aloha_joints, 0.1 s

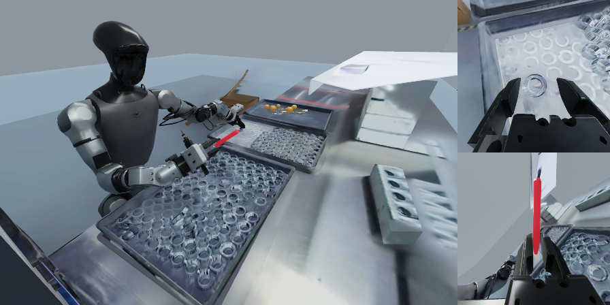R joints -49 -4 -6 6 62 52 32, 335 60 235, 35 90 27, 66 -3 -75, 11. L joints -27 54 88 45 14 48 -12, 86 589 37, 21 70 -68, 96 -28 2, 59. Camera 641 -338 509, -48 71 -52, 82 57 0
[-0.465, 0.935, 1.527, 0.789, 0.245, 0.835, -0.207, 0.72, -0.862, -0.068, -0.099, 0.097, 1.086, 0.904, 0.559, 0.13]

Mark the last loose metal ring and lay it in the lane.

[-0.439, 0.960, 1.549, 0.953, 0.236, 0.710, -0.180, 0.74, -0.862, -0.068, -0.099, 0.097, 1.086, 0.904, 0.559, 0.00]
